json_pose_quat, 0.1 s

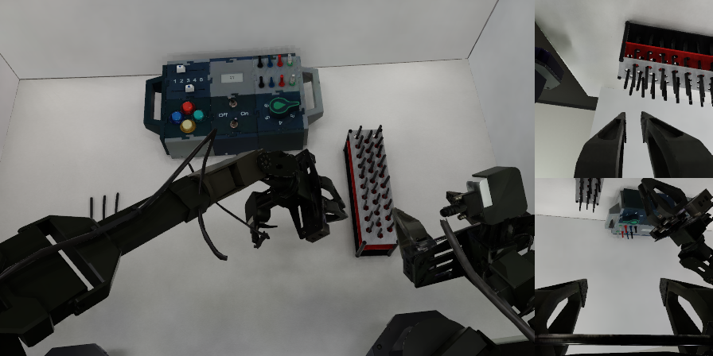R 168 -247 385, 79 22 -57, -23 97 6, 71. L 249 -175 197, -11 -66 -74, 99 -1 -14, 13. Camera -31 -39 931, 43 -2 -90, -9 -100 -2
{"right": {"position": [0.168, -0.247, 0.385], "rotation": [0.456, -0.089, 0.882, 0.080], "gripper": 0.071}, "left": {"position": [0.249, -0.175, 0.197], "rotation": [0.201, 0.644, 0.674, -0.300], "gripper": 0.013}}

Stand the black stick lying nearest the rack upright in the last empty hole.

{"right": {"position": [0.168, -0.247, 0.386], "rotation": [0.456, -0.089, 0.882, 0.081]}, "left": {"position": [0.250, -0.171, 0.207], "rotation": [0.205, 0.642, 0.674, -0.301], "gripper": 0.014}}
